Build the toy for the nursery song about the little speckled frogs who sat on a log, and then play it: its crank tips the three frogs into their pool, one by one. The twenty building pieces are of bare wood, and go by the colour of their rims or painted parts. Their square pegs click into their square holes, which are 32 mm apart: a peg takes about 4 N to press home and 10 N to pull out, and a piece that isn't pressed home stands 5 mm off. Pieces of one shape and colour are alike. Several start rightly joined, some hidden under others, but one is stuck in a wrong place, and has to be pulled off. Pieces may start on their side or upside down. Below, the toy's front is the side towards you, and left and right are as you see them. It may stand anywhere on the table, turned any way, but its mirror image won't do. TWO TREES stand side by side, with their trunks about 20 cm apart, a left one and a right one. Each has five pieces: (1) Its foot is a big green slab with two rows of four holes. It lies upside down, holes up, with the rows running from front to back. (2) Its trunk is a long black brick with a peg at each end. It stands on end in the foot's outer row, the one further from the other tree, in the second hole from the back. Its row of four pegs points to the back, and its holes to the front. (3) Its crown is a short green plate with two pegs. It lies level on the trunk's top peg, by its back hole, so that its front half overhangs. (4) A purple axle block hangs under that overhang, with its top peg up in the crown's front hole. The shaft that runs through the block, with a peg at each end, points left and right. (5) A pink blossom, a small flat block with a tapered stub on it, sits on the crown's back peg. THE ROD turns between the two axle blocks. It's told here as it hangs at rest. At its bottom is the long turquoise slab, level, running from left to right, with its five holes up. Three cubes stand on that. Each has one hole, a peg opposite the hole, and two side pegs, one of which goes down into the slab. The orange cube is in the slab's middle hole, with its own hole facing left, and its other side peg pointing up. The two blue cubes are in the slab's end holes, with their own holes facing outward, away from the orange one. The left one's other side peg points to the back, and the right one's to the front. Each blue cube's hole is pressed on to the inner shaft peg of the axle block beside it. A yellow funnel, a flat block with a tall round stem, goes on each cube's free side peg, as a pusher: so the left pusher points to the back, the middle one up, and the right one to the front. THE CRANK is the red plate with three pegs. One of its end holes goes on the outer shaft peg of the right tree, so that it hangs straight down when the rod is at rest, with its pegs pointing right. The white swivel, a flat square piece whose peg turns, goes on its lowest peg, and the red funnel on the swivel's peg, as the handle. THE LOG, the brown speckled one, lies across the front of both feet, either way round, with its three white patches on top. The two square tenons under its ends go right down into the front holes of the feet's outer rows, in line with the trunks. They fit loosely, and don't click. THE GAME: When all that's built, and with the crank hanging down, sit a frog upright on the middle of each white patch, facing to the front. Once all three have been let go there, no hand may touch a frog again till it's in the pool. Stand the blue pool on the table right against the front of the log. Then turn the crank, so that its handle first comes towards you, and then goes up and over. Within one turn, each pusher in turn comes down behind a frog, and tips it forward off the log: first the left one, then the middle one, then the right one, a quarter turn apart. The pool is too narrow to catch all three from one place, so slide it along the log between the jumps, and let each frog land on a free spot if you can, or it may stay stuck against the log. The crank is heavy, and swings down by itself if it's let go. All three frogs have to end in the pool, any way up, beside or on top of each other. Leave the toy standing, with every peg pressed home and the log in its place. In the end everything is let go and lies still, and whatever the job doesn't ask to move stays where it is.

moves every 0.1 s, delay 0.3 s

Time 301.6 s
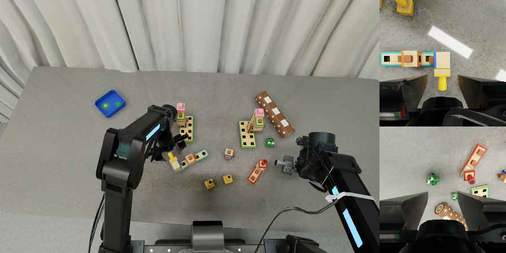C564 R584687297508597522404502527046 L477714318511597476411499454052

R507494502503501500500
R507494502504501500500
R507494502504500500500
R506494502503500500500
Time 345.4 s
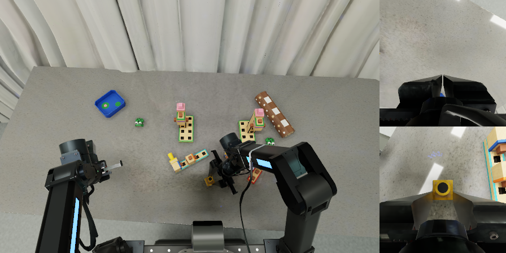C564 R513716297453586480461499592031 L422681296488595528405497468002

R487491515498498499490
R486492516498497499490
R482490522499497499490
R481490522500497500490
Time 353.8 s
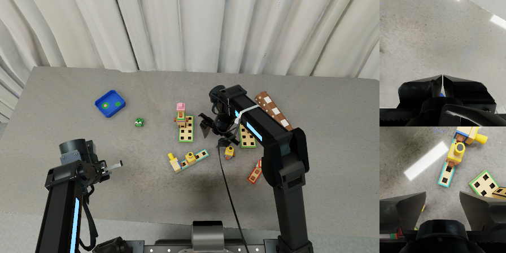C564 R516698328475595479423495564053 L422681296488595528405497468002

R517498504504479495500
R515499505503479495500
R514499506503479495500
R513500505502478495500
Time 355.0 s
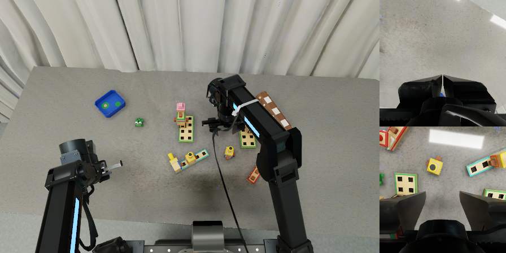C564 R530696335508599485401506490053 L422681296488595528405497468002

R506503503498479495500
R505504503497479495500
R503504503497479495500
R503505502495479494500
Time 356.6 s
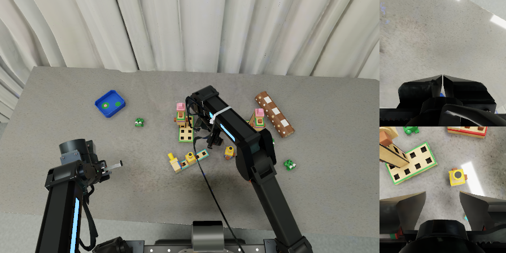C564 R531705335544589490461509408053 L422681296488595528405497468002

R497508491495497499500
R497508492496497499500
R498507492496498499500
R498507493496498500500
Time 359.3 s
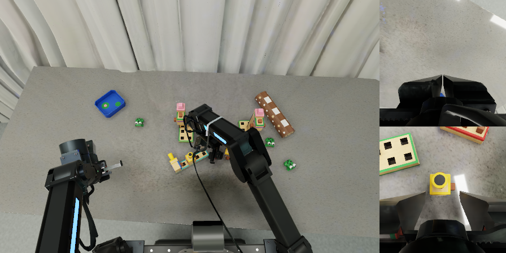C564 R533720326550586485473499404053 L422681296488595528405497468002

R503503500
R502500501
R501499501
R501499501500501500460
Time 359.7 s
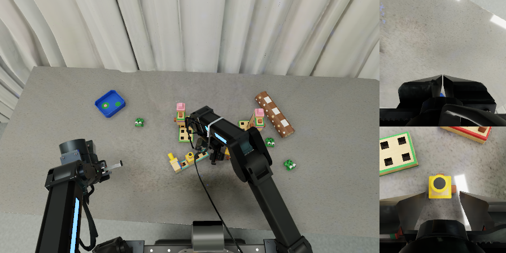C564 R534723325550586486473499404053 L422681296488595528405497468002

R501498501500501500460
R501498501500500500460
R501499499499500500470
R501499499499501500470
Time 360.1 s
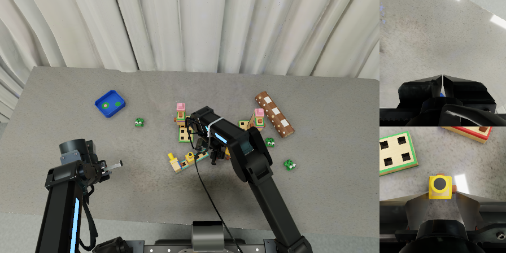C564 R534723326549586486473500404036 L422681296488595528405497468002

R501499499499501500470
hold
R502500499
R502500499
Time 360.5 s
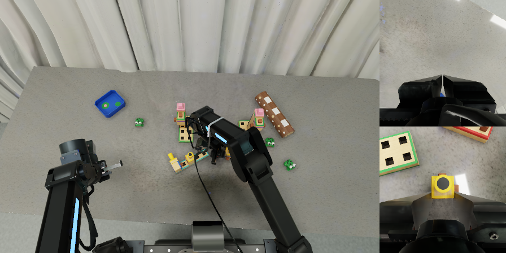C564 R534722326549586486473500404031 L422681296488595528405497468002

hold
hold
hold
hold
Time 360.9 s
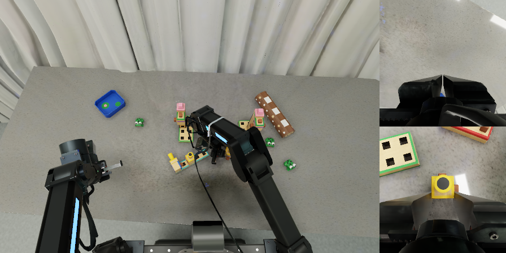C564 R534722326549586486473500404031 L422681296488595528405497468002

hold
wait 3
R500494500 L504500504499499498540
R500487500 L508500509498497497540
R498483500504502505490 L516500517496493493540
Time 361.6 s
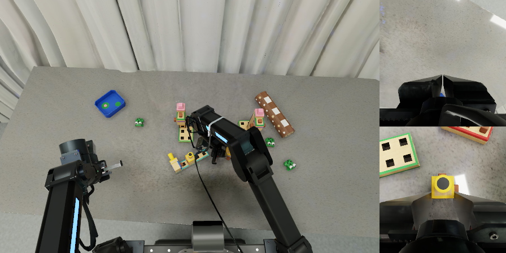C564 R535722326549586485473499404031 L422681296488595528405497468002

R497480501508504509490 L522500523493489491540
R494483503512506513490 L525500526492486488537
R492487504514508515490 L526501526490485487522
R488489504515508516490 L525500524490484487507
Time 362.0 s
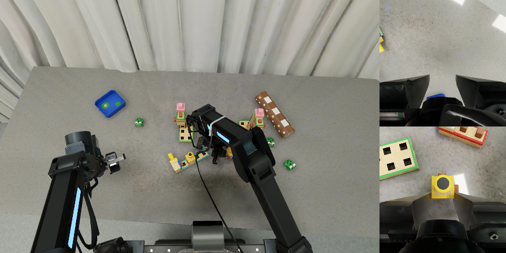C564 R535718325547587486472499404031 L426681301492597524407501464054

R487490505515508517490 L524501522489484487500
R486491505515508517490 L523501520489484487500
R485492506516509517490 L523501519489484487500
R484492506516509517490 L523501519489484486500
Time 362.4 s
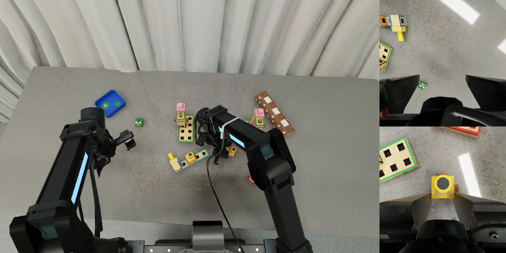C564 R533713324530595495463507408031 L435681313504599513415511449083

R484492506516508517490 L522501518488484486500
R484492507516508517490 L522501518488485487500
R484492508516509517490 L523501517488485487500
R483492508516509518490 L523501518488485487500
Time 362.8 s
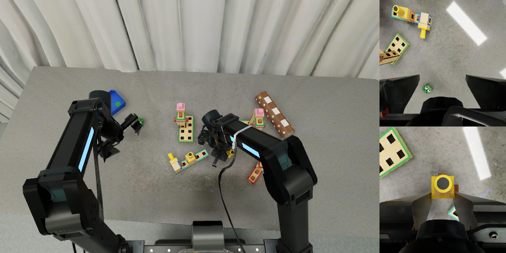C564 R530711323512599509452513414031 L443681323519598504429517432083

R483491508516509518490 L522501517488485487500
R483491508516508518490 L522502517487485487500
R482490509517508518490 L523502518487485487500
R481490508517508518490 L524502518487485487500
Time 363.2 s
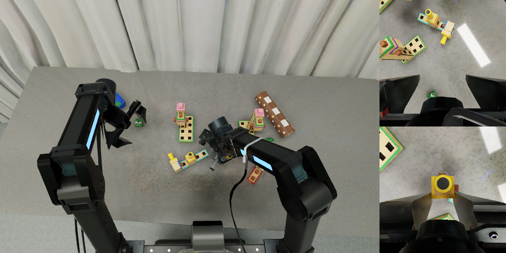C564 R526711322495597524440516422031 L451681332535594498445519419083

R480488508517508518490 L524502519487485487500
R480488509517509518490 L525503520487485487500
R481488509517509518490 L526504520487485486500
R481489508517509518490 L528504521487485486500
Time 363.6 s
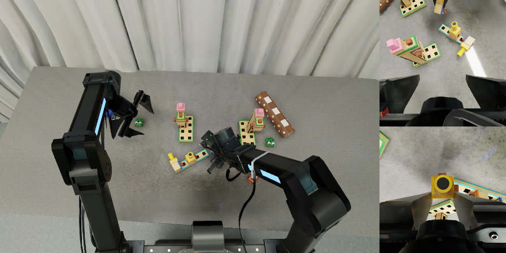C564 R522710322480590540430515431031 L460681341551586495464516408083

R482489509517508518490 L528504521487486487500
R487490509513506513490 L519504512490491492500
R490492509513506512490 L517506508491492494500
R490494507513506511490 L516507508492493494500
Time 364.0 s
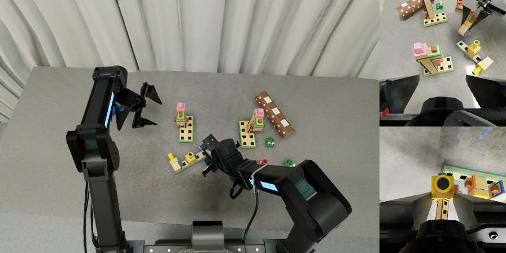C564 R516710321468577555421510440031 L469681351565575497483510402083

R491495505511505510490 L515508509493494494500
R492494507512506511490 L513509504494496496500
R494496507513507512490 L511509501495497497500
R495495506510505509490 L506508499496498499500
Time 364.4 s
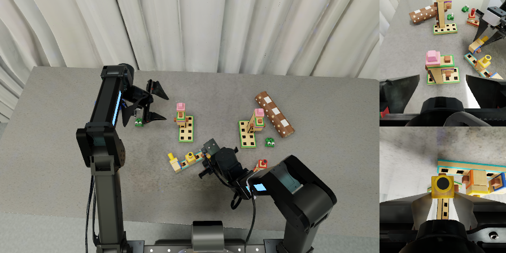C564 R513712322463567565416506446031 L475682356572569498493504400083

R496492507508503507490 L503506498497498499500
R497494506506502505490 L501505498
R498498504505502504490 L500503498
R498498504505502504490 L500501498
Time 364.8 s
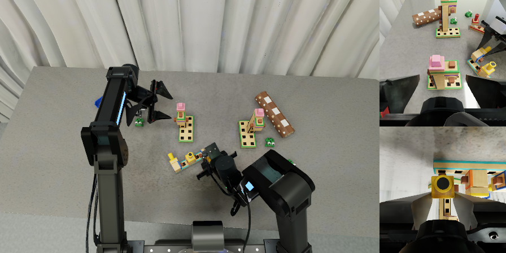C564 R511715322461558572413503451031 L479684358574567498496501400083

R499498504505502503490 L500502498
R498497504504501503490 L500502498
R498495503504501502490 L500502498
R499495502503500502490 L501502497
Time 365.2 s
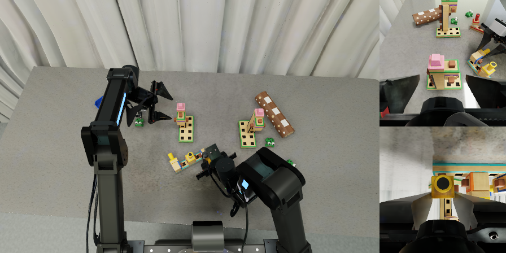C564 R511717323461555574412501452031 L479685358574567498497501400083

R499495501 L501502497
R499495501 L500503497
R500495501 L500502498
R500495501 L500502498
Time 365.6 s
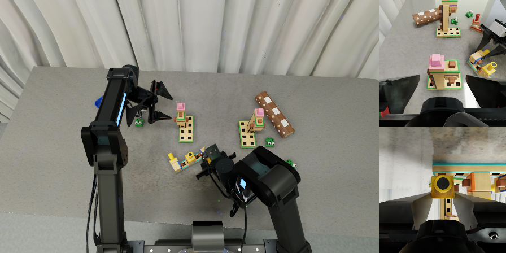C564 R511717324460553575412501453031 L479685358574567498497501400083

R500495501 L500502497
R500495501 L500503497
R500495501 L500503497
R499495501 L500502497
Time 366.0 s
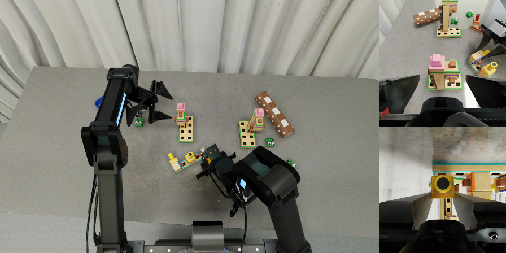C564 R511717324460553575412501453031 L479684358574567499497501400083

R499496501 L501503497
R499497501 L501503497
R499498501 L500503497
R499498501 L500503497
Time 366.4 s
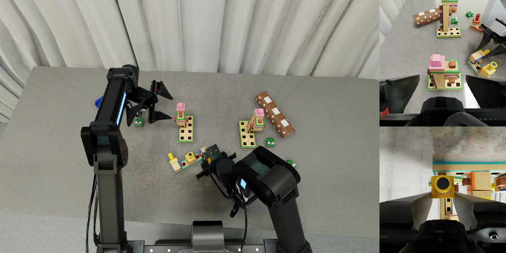C564 R511717323460552575412501453031 L479684358574567499497501400083

R499497501 L500503497
R499497501 L500503497
R499497501 L500503497
R499497501 L500503497
R499497501 L500503497
R499497501 L500503497
R499498501 L501502497
R499498501 L500502498
R499498500 L500502499
hold
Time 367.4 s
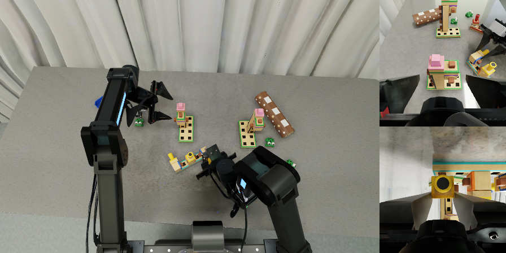C564 R511717323460552575412501453031 L479684358574567498497501400083

hold
hold
hold
hold
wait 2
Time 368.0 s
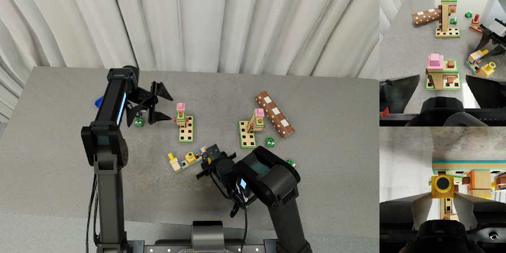C564 R511716324460552576412501453031 L479685357574567497497499400083

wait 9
R500501501
R500501502500501499490
R501502503
R501503502
R501504501
R502504500
R502504499
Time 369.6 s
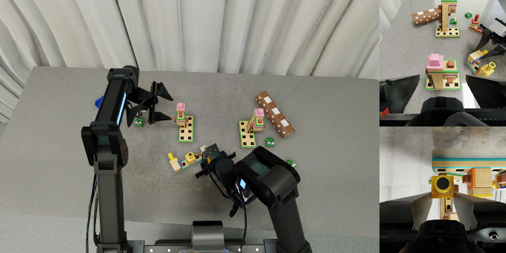C564 R510716324460551576412501453031 L479685357574567497497499400083

R502504499
R502504500
R502504499
R502504499
R502504500
R502504500
R502504499
R502504499
R502504499
R502503500
R502503500
R502503499
R502503500
R502503500
R502503500
R502503500
R502503500
R502503500
R501502499
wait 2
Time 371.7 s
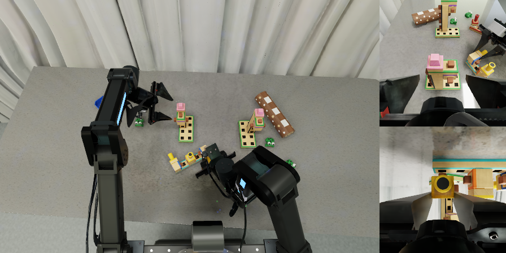C564 R511716325460551576412501453031 L479685357574567497497499400083

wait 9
R499500500502500500490
hold
R499500500
R499500501
R500503501
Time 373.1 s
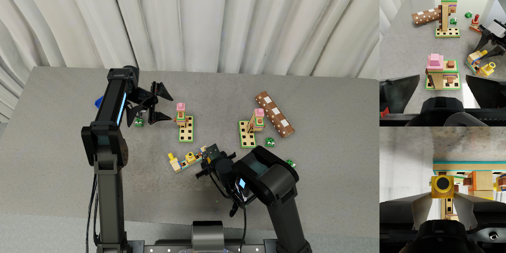C564 R511717324461552576412502453031 L479685357574567497497499400083

R500504501
R500505500
R500505500499499499490
R501505499498499499490
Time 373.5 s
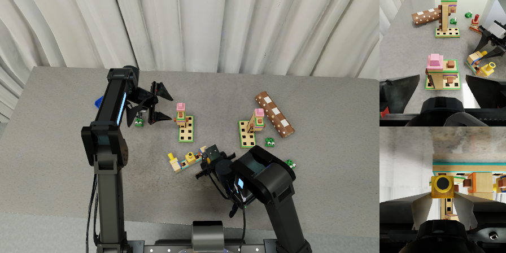C564 R511718324461551577412502453031 L479685357574567497497499400083

R502508497496499498490
R503510495495500497490
R504512494494500496490
R504513494494500497490
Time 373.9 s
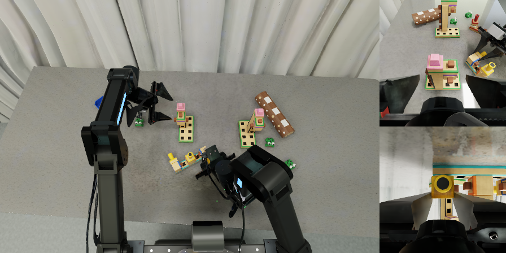C564 R511719324461551577412502453031 L479685357574567497497499400083

R504515493495500497490
R504515493495499497490
R504514494495499497490
R505515493494500497490
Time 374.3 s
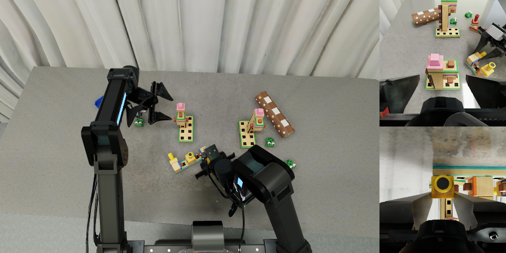C564 R511719324461552576412503453031 L479685357574567497497499400083

R505517492493500496490
R506517491493499495490
R506519490492499494490
R500500500500500500490
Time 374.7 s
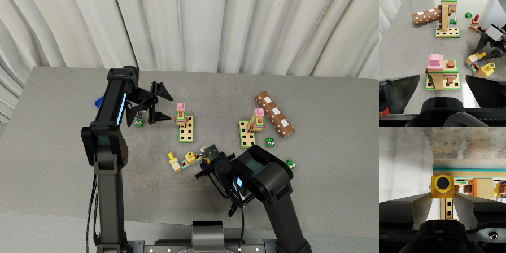C564 R511720325461553576412502453031 L479685357574567497497499400083

hold
R500502499
R500502499
R500502499
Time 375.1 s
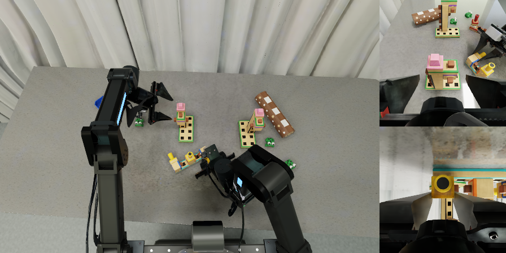C564 R511720325462553576411502454031 L479685357574567497497499400083

R500502499 L502502500
R500502499 L505505500
R500502499 L508508500
R500502499 L511509500
R500502499 L513508500
L512507501
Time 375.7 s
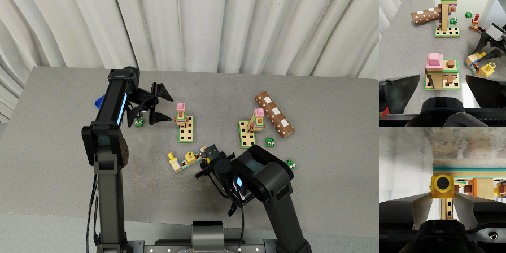C564 R511720325462553576411502454031 L480687357574567497497498400083

L508504502
L506503502
L506503502
L506503501
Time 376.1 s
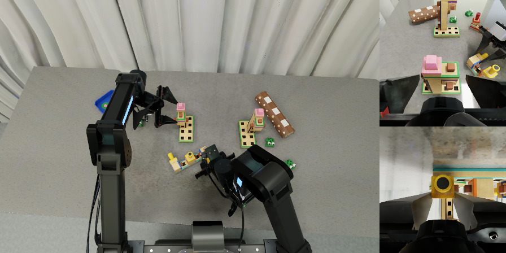C564 R511720325461553576411502454031 L484691356574567496497498400083

L505502501
L506503501
L506503502
L505502501
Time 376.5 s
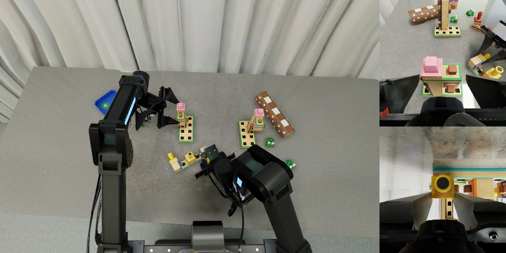C564 R511720325462553576411502454031 L486693356574567497497498400083

L502501501
hold
L500499501500500500460
L500499501501500500460
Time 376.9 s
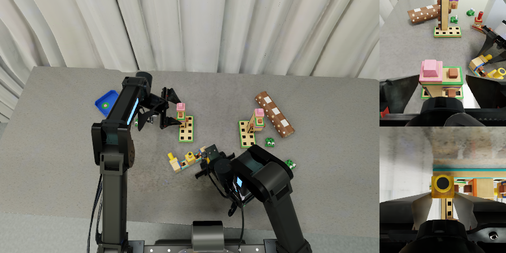C564 R511720325462553576411502454031 L488694357574567497497499400083

L500500500500500500460
L500500500500500501460
L500500500500500501460
L499500500500500501460
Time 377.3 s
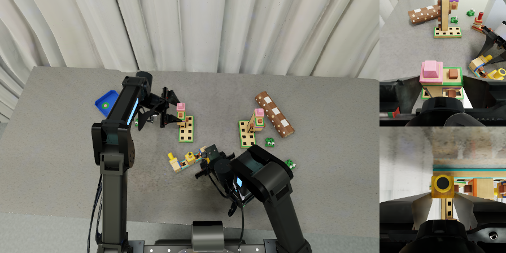C564 R511720325462553576411502454031 L488693357575567497497499400063

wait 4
R501495500
R501489500
R502476498500502500490
R503463498501504501490
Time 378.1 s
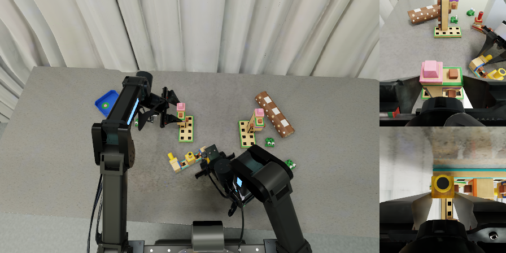C564 R511720325462553576411502454031 L488693357574567497497499400063

R509451495503508502490
R515445492504512504490
R527450494504514504490
R536456500503515504490
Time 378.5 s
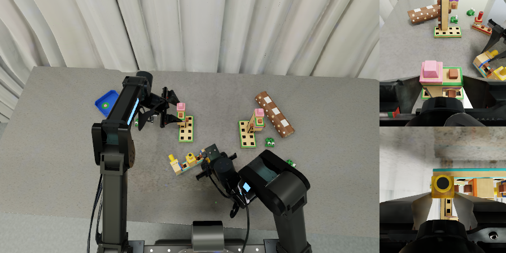C564 R512713321465557574411504454031 L488693357574567497497499400063

R540470512503515503490
R537480522504514503490
R533485525504512503490
R529483530506511504490
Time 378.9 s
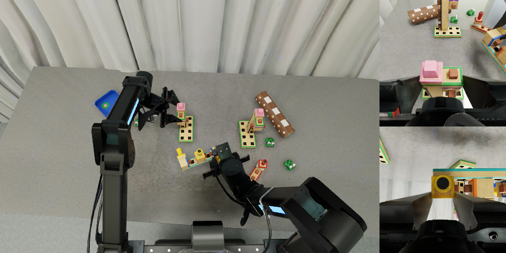C564 R522699318476557579405504468031 L488693357574567497497499400063

R526484533507511504490
R524485533507510504490
R518486538507509504490
R513487544507509504490
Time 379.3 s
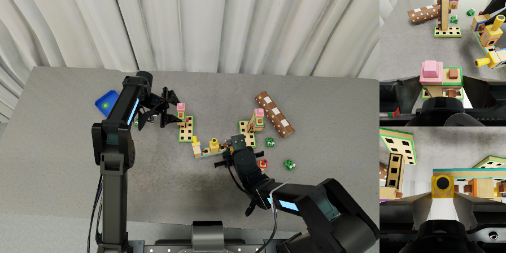C564 R536698325489558581402505482031 L488693357574567497497499400063

R509488541507509504490
R498489534506508503490
R490489528506508503490
R486488523506507503490
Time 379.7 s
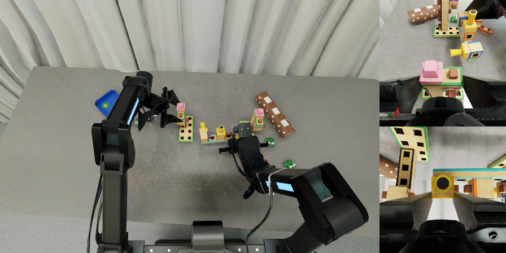C564 R542699337497557582400505492031 L488693357574567497497499400063

R489488520506506503490
R491487515506505503490
R491486511506504503490
R491486509506503504490
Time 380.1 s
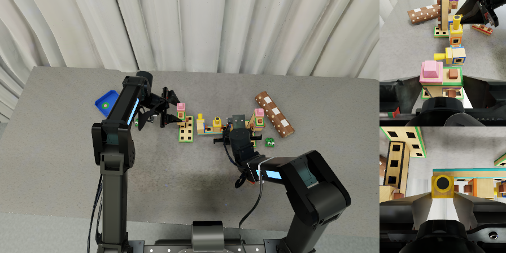C564 R538700345502557582400505499031 L488693357574567497497499400063

R492486509506503504490
R493486509506504503490
R494485509506503503490
R495485509506503504490
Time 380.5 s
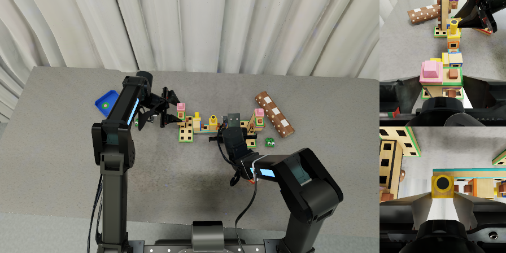C564 R535701346503557582400506500031 L488693357574567497497499400063

R495485509506503504490
R496486509506503503490
R498486508506503503490
R500486508506503503490
